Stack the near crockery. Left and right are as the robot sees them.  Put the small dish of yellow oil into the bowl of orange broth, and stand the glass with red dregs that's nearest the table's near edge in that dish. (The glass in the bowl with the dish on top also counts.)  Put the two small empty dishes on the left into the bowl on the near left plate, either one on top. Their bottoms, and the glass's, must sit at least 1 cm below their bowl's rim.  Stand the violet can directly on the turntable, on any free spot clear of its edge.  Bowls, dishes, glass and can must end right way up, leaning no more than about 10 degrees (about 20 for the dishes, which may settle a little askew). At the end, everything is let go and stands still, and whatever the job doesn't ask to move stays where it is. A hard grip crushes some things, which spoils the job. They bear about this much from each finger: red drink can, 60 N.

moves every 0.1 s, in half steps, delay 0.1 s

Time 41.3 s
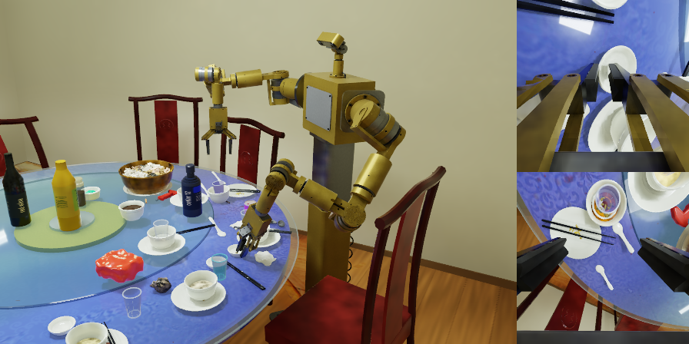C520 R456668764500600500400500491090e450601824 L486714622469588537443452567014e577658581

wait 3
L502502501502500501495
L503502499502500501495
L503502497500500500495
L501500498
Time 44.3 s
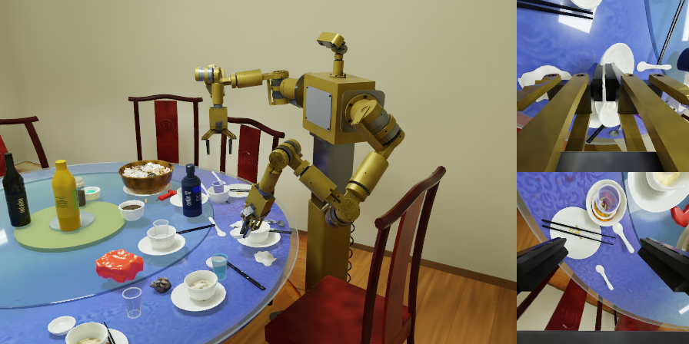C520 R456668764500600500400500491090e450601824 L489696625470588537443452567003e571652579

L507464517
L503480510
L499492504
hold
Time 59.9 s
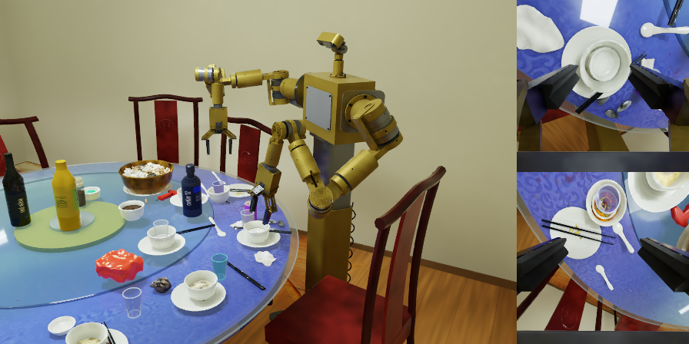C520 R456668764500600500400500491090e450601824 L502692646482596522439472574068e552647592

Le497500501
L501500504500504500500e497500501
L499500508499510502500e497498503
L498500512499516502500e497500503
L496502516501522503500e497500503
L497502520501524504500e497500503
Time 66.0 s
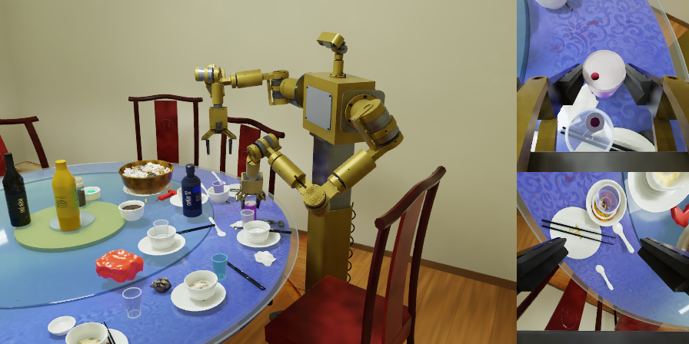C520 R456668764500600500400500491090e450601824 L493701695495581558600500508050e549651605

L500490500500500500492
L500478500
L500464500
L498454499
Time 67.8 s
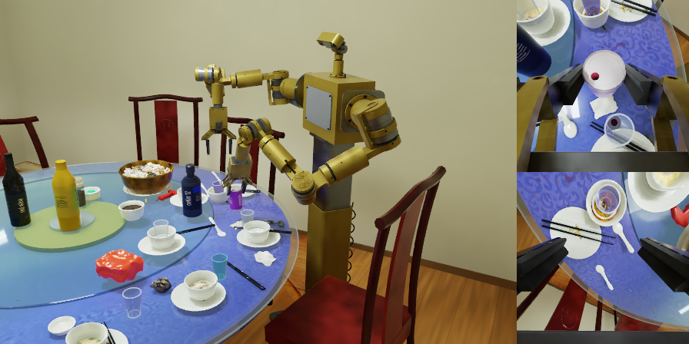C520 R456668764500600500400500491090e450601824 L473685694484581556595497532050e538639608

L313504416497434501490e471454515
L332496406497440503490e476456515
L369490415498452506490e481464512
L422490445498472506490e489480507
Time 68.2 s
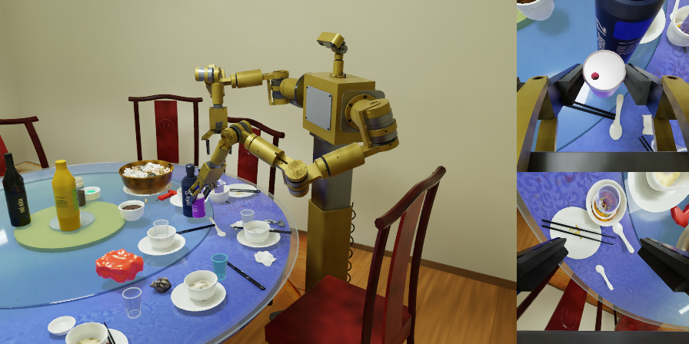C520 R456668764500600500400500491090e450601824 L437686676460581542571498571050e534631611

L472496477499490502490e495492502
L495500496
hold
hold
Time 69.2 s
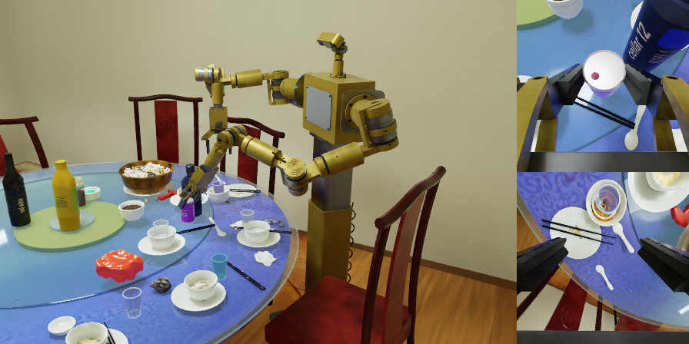C520 R456668764500600500400500491090e450601824 L429689671455581538564500577050e533631612

L503524499
L503520499
L502516501
L500508500498500499521
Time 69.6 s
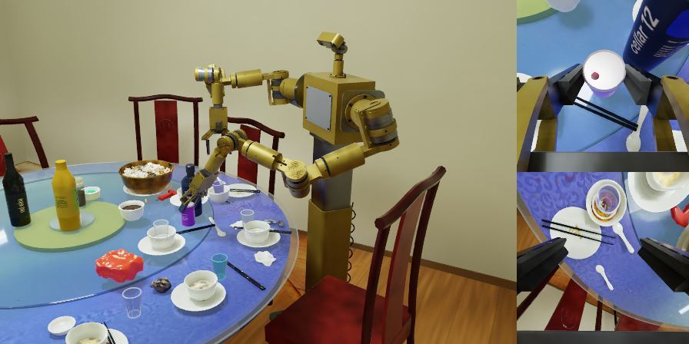C520 R456668764500600500400500491090e450601824 L430693672455581538564500577050e534633612

L500502500498500499521
L500500500500500500516
hold
hold
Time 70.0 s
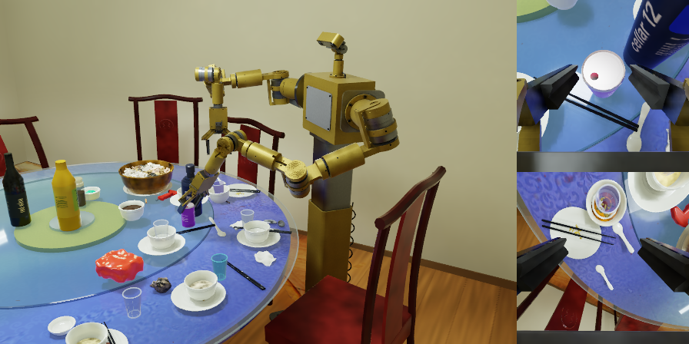C520 R456668764500600500400500491090e450601824 L430694672455581538564500577068e534633612

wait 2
L503478497
L508458496
L512428491
L518410485
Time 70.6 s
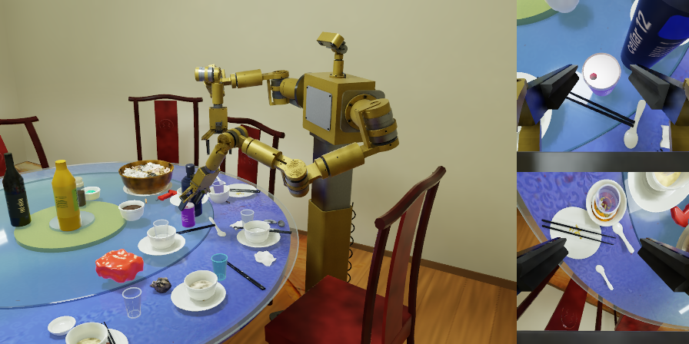C520 R456668764500600500400500491090e450601824 L432689671456582537565500576068e533631611

L536406483501500503522
L552412485501500503522
L550428484499500502516
L541438487
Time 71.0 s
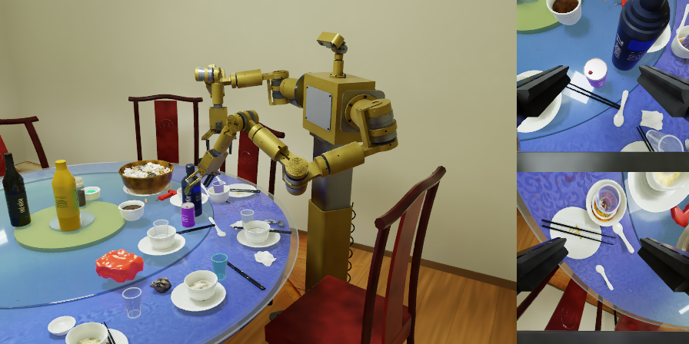C520 R456668764500600500400500491090e450601824 L440671669456582538564499577088e534627605

L522466493
L503488497
hold
hold
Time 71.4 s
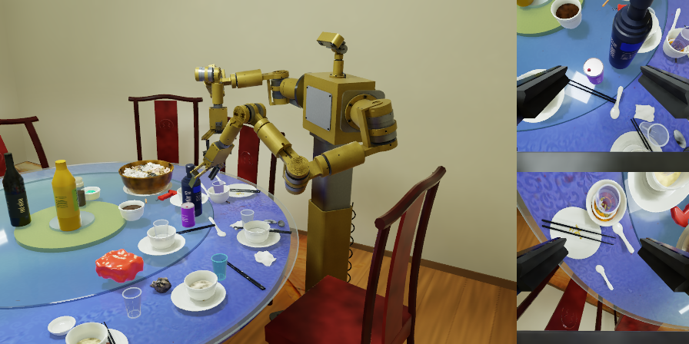C520 R456668764500600500400500491090e450601824 L444665668455581538564500576089e534625602

hold
hold
hold
hold
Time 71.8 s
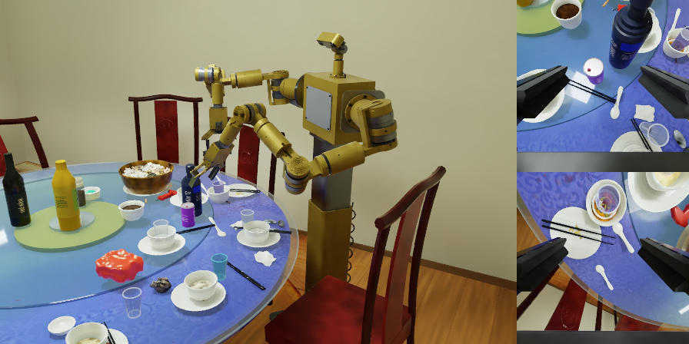C520 R456668764500600500400500491090e450601824 L444665668455581538564500576089e534625602

hold
hold
hold
hold
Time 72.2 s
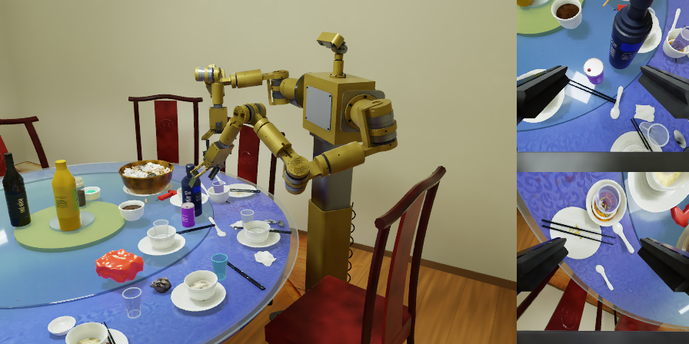C520 R456668764500600500400500491090e450601824 L444665668455581538564500576089e534625602

hold
hold
hold
hold
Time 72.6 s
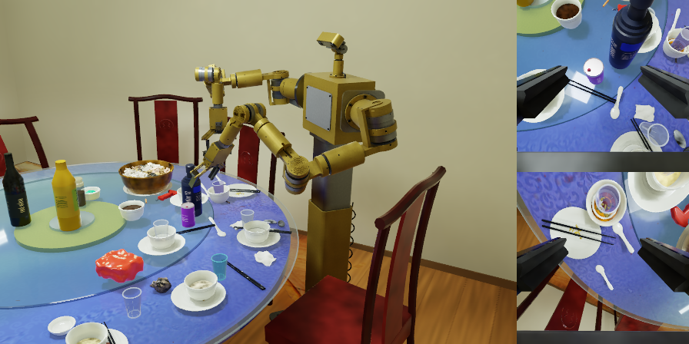C520 R456668764500600500400500491090e450601824 L444665668455581538564500576089e534625602

done
